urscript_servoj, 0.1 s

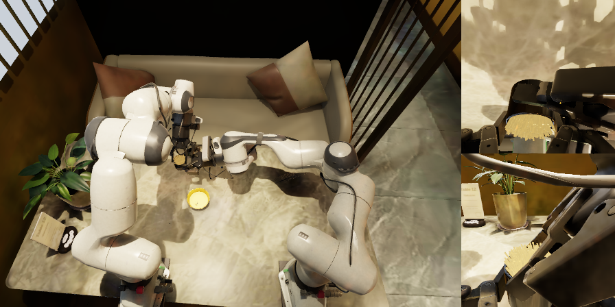R joints 149 -90 -109 -118 27 175 -127, 460 221 98, -4 97 -23, 100 4 0, 59. L joints -14 32 4 -100 -4 91 -2, 457 218 116, -64 8 -76, -11 -99 0, 59. Camera -177 -13 1165, 54 0 -84, 2 -100 1
servoj([2.5938, -1.5640, -1.8984, -2.0646, 0.4704, 3.0609, -2.2129]) # right
rq_move(83) # right
servoj([-0.2357, 0.5547, 0.0654, -1.7451, -0.0642, 1.5827, -0.0264]) # left
rq_move(84) # left

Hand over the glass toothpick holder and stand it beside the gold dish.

rq_move(200) # right
servoj([-0.2357, 0.5557, 0.0658, -1.7433, -0.0642, 1.5820, -0.0264]) # left
rq_move(48) # left
